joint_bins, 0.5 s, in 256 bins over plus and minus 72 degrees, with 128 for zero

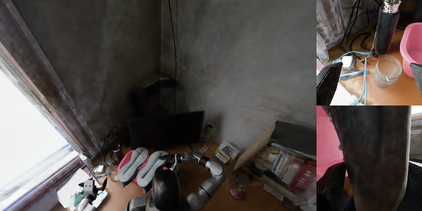R joints -105 -71 106 -8 14 -41 8, 244 10 220, 3 90 -44, 30 42 86, 66. L joints 28 43 85 -19 -30 55 -70, 146 394 219, 91 -4 -41, -3 -100 2, 82. Camera -114 37 1110, 70 0 -71, 0 -100 0

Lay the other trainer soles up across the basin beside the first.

132 132 128 129 123 127 123 83 128 128 128 128 128 128 128 255
